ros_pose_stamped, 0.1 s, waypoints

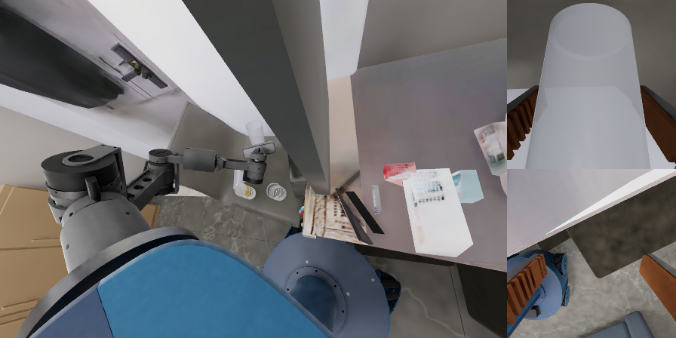R 489 -487 453, 12 0 -99, 0 -100 0, 68. L 467 518 75, 26 57 -78, -68 68 27, 61. Base. Head 42 79. Camera 321 38 790, 4 53 -85, 52 -74 -43
right_pose: {position: {x: 0.4891, y: -0.4870, z: 0.4530}, orientation: {x: -0.998, y: 0.000, z: -0.059, w: 0.001}}
right_gripper: {position: 0.0680}
left_pose: {position: {x: 0.4670, y: 0.5176, z: 0.0746}, orientation: {x: -0.322, y: 0.886, z: 0.239, w: 0.234}}
left_gripper: {position: 0.0614}
base: {forward: 0.0000, left: 0.0000, turn_left: 0.000}
head: {pan: 0.734, tilt: 1.371}

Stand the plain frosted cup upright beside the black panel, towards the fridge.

right_pose: {position: {x: 0.4891, y: -0.4872, z: 0.4532}, orientation: {x: -0.998, y: 0.000, z: -0.060, w: 0.001}}
left_pose: {position: {x: 0.4879, y: 0.5025, z: 0.0722}, orientation: {x: -0.298, y: 0.869, z: 0.218, w: 0.330}}
left_gripper: {position: 0.0574}
base: {forward: -0.0006, left: 0.0000, turn_left: 0.000}
head: {pan: 0.729, tilt: 1.372}
